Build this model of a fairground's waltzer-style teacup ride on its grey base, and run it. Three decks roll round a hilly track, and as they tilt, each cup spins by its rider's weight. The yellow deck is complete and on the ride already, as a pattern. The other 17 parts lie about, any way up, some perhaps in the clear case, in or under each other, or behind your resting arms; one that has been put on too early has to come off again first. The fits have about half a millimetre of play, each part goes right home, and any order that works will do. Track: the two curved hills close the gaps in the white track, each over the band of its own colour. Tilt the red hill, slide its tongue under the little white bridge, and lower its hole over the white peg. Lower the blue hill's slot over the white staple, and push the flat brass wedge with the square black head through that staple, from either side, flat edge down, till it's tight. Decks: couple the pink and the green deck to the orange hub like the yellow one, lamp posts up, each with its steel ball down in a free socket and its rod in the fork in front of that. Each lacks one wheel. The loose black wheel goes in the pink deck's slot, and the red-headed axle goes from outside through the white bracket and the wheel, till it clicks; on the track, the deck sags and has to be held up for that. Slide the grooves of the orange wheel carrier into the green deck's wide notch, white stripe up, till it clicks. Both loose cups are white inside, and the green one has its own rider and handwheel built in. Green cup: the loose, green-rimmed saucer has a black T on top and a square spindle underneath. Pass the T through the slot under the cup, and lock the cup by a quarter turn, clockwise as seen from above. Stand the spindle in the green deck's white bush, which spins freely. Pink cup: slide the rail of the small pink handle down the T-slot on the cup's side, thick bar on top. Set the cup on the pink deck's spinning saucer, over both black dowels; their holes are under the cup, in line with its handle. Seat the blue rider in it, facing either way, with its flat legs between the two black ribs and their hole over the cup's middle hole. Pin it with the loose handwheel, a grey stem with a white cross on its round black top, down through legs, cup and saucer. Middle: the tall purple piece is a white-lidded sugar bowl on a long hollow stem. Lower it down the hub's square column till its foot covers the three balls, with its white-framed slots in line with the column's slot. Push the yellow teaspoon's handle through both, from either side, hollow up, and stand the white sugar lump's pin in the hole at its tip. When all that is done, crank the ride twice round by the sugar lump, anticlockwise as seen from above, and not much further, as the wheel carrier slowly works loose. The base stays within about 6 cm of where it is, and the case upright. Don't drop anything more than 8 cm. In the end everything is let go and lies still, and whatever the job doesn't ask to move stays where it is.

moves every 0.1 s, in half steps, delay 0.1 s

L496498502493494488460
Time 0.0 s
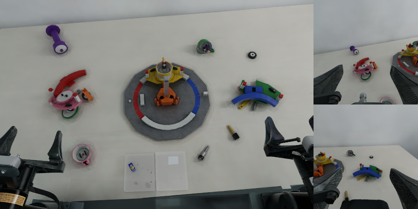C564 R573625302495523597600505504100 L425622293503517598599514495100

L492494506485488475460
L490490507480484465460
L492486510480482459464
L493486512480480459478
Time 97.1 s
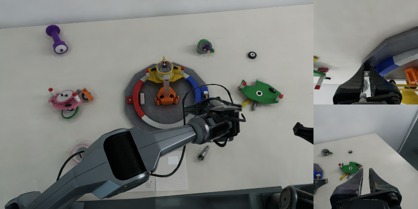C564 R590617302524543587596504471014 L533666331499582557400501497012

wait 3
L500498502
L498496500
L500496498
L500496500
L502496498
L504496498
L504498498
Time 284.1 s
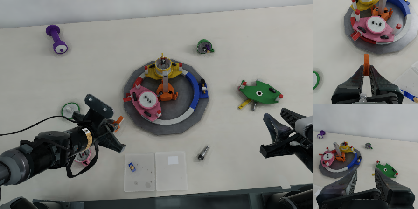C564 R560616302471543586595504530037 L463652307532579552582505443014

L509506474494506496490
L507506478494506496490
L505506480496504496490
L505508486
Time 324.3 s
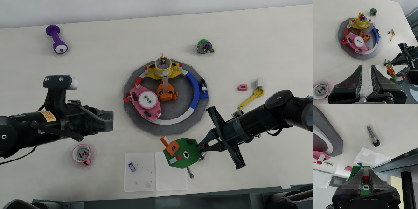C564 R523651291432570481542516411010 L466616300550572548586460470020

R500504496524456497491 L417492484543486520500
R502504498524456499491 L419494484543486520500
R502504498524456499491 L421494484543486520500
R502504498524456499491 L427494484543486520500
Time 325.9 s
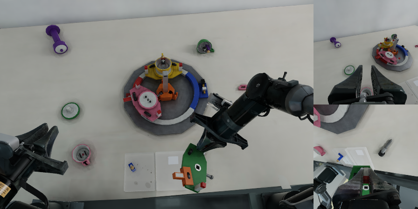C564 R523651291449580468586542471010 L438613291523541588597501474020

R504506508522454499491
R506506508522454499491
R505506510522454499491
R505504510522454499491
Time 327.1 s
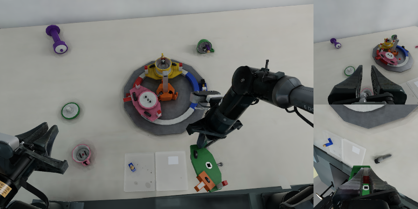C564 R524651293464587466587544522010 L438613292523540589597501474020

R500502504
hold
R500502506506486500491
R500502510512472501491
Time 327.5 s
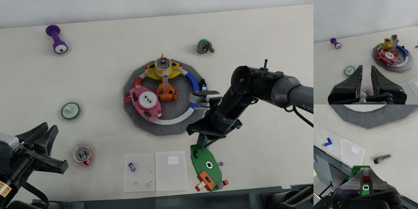C564 R524652293465587466586544524010 L438613292523540589597501474020

R501502512518462501491
R501502512518458501491
R502502510518456501491
R501502512516456499491
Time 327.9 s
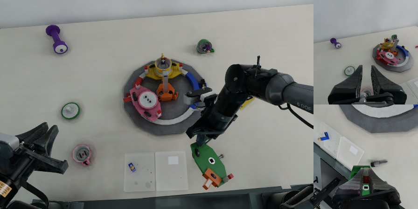C564 R524652296471590468579541545010 L438613292523540589597501474020

R501502512516456499491
R501502512516456499491
R501504512516454499491
R501504514514454499491
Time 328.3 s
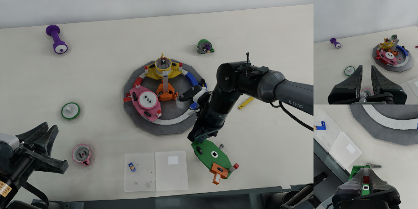C564 R523653298479593471565536567010 L438613292523540589597501474020

R501504514514454499491
R499502516514454499491
R499502516514454499491
R497502516514454497491
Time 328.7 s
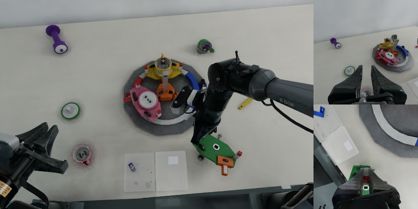C564 R523653301486596474545529585010 L438613292523540589597501474020

R497502518514454497491
R497500518514454497491
R497500518514454497491
R497500520512454497491
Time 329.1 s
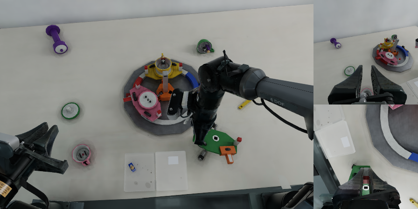C564 R522654304493598479521522595010 L438613292523540589597501474020

R495500520512454495491
R493498520512454495491
R493498520512454495491
R493498522512454495491
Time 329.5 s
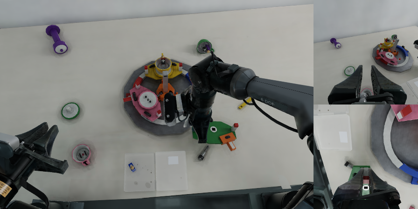C564 R520654307500599485496515599010 L438613292523540589597501474020

R493498522512454495491
R491496522512454495491
R489496523512454495491
R489494523512454493491
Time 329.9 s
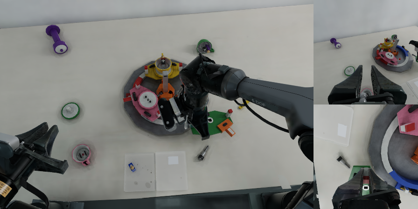C564 R519654310505600492471509595010 L438613292523540589597501474020

R489494523512454493491
R487494523512454493491
R487492523512454491491
R485492525512454491491
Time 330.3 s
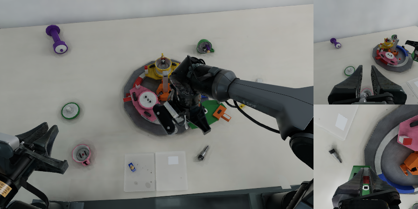C564 R516654313510600500447505585010 L438613292523540589597501474020

R485490525512454491491
R485490525512454491491
R483490525513454489491
R481490525513454489491
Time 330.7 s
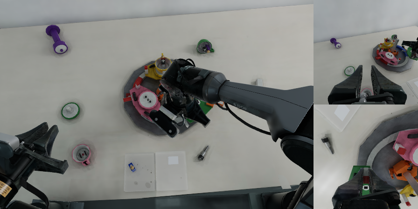C564 R513653317513599508427504568010 L438613292523540589597501474020

R481492523513456489491
R481494521510460491491
R487496517508470492491
R491502514506482496491
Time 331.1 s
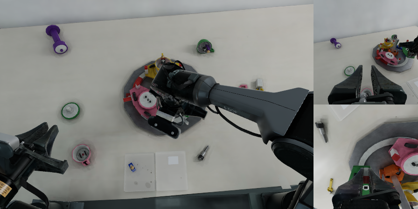C564 R511652320516597516413506550010 L438613292523540589597501474020

R493508512506492500491
R494512510504496502491
R494514508504496502491
R496514506
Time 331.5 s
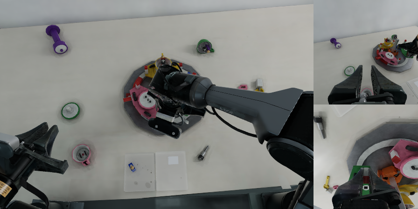C564 R510654320517597518411507545010 L438613292523540589597501474020

R498510506
R500506504
R500502504
hold
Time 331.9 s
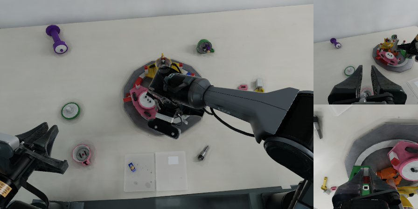C564 R510655321517597519411507544010 L438613292523540589597501474020

R500502504
R500502504
hold
hold
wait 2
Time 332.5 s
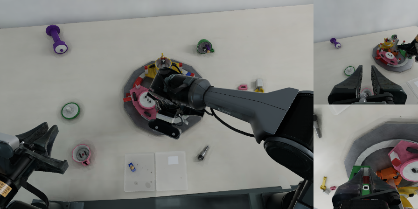C564 R510656321516597519410506544010 L438613292523540589597501474020

hold
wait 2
R502498500
R504498500502502502491
R504500500
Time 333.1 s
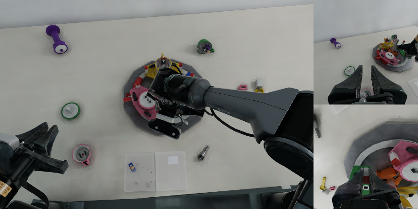C564 R510656321516597519410506544010 L438613292523540589597501474020

R502502500
R500502502
R498502502
R498502502
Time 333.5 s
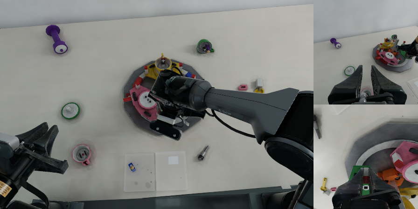C564 R510657321516597520411506544010 L438613292523540589597501474020

R500504502
R500508502
R500512502
R500516500
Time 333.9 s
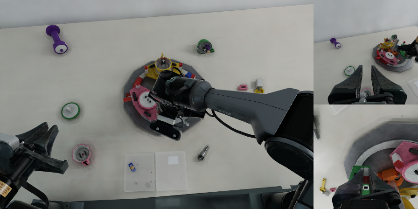C564 R510657321516597520411505544010 L438613292523540589597501474020

R500518500
R502516502
R502512502
R502508502
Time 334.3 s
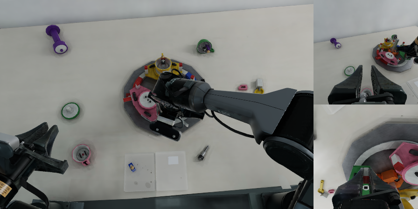C564 R510659321515597521410504544010 L438613292523540589597501474020

R500506500
R500506500
R500506500
R500504500
hold
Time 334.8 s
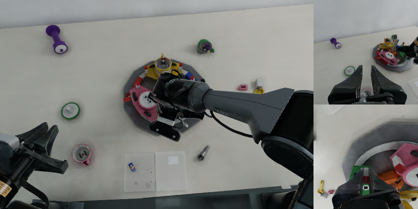C564 R510660321515597520410505544010 L438613292523540589597501474020

hold
hold
R500500502500500500514
R500500502500500500507
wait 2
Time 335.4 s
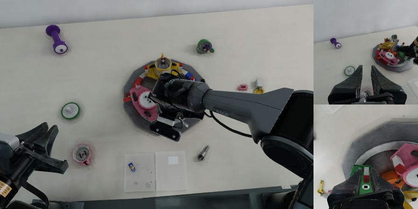C564 R510660321515597521410505544018 L438613292523540589597501474020

hold
hold
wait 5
R496488496498500498540
R494478492498500498540
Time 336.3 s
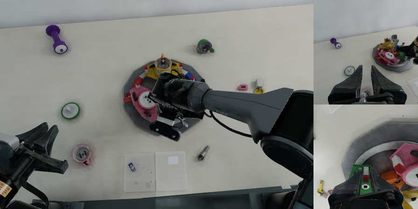C564 R509659322515597521410505544024 L438613292523540589597501474020

R497458490500504500539
R497442488500508502521
R498428502507520512508
R497420516513530521500
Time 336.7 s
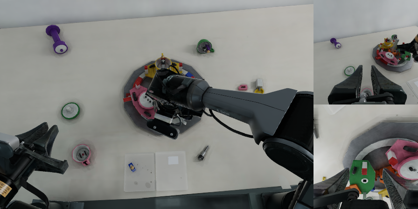C564 R508654322516596522411504546070 L438613292523540589597501474020

R501424524515536525500
R505428530515538525500
R508438532513540525500
R508444532513542525500
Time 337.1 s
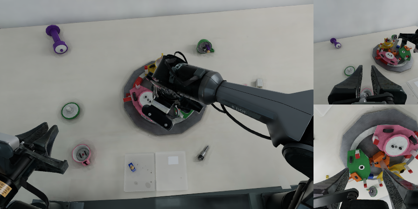C564 R507643326507596528421489560071 L438613292523540589597501474020

R510452535513544525500
R508456536511544525500
R510462541511544523500
R512466543511544523500
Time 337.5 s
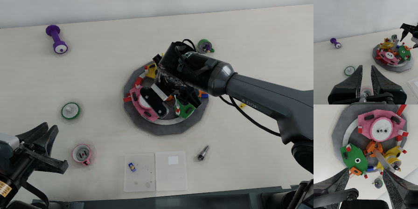C564 R507637331503595532440476576071 L438613292523540589597501474020

R512472543509544522500
R512476545509544522500
R512480547509544524500
R510486549507544522500
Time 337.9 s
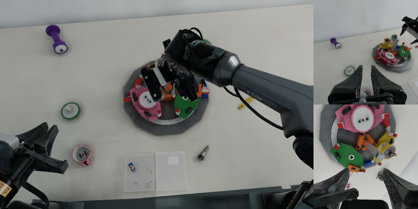C564 R509634337501593536463467587071 L438613292523540589597501474020

R512492549505542522500
R512496549505542522500
R512496547505544522500
R512496547505544522500
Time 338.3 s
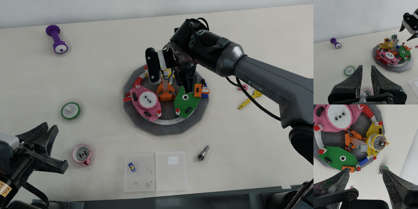C564 R511633345500592538489462592071 L438613292523540589597501474020

R514496547505544524500
R514496547505544524500
R516496547505544524500
R516496545505544524500
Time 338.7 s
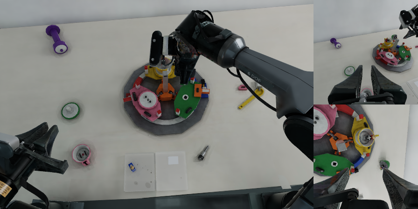C564 R514633352500592540516460590071 L438613292523540589597501474020

R516498545505544524500
R516498545505544524500
R518498547507544526500
R520496545507544526500
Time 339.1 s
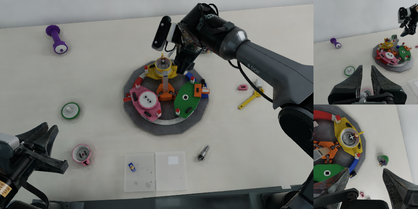C564 R517633359501591542542461582071 L438613292523540589597501474020

R522496547507544526500
R522498547505544524500
R522500545505544524500
R524502545505544524500
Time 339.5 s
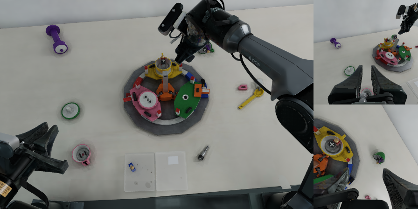C564 R520634366501589545565465568071 L438613292523540589597501474020

R526508545503544524500
R526510545503544524500
R528516545503544524500
R528522545501544524500
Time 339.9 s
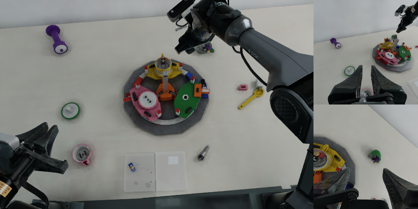C564 R525636373503589545583472549071 L438613292523540589597501474020

R528536543497544522500
R530548544495544522500
R528556535491540518500
R527554527491534514500
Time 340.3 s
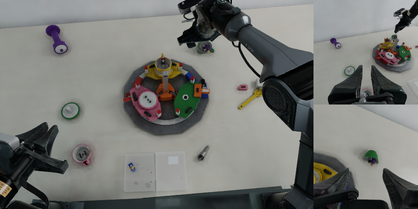C564 R530643380505590543594482528071 L438613292523540589597501474020

R523546519492528510500
R517532513494522508500
R513526511494516506500
R510520508496512504500
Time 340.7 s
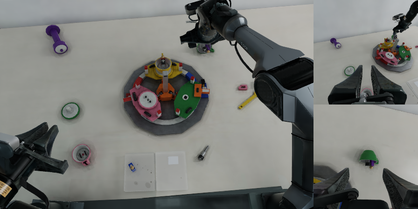C564 R533651384507592538598487514071 L438613292523540589597501474020

R510518506498508504500
R508516504498508504500
R508514506498506504500
R506514508498506504500
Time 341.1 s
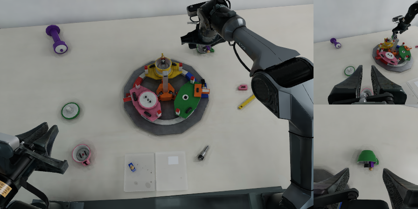C564 R534655385507593536599488511071 L438613292523540589597501474020

R506512508500506504500
R506508506
R504504504
R502500504
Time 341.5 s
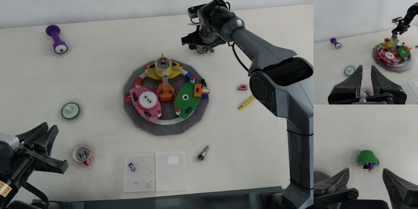C564 R535657385508593535599489509071 L438613292523540589597501474020

R502498504
R502498504
R502498504
hold
hold
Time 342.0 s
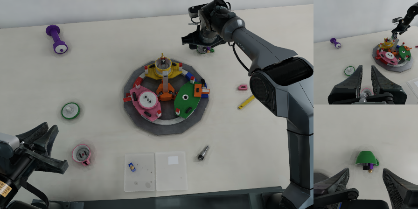C564 R535657386507593536599489508071 L438613292523540589597501474020

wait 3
R500508504
R502518510
R503526514500498500500
R503528516
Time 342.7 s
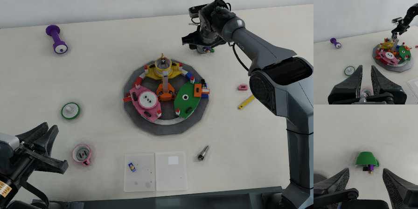C564 R535659386507593536599490508071 L438613292523540589597501474020

R501526516
R499522516
R499514512
R500512510
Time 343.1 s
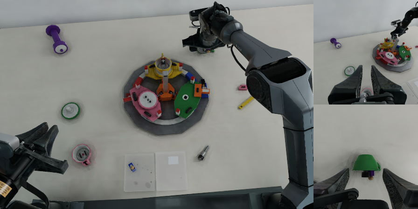C564 R536664388507593535599490507071 L438613292523540589597501474020

R500512510
R499512512
R500512510
R500510510
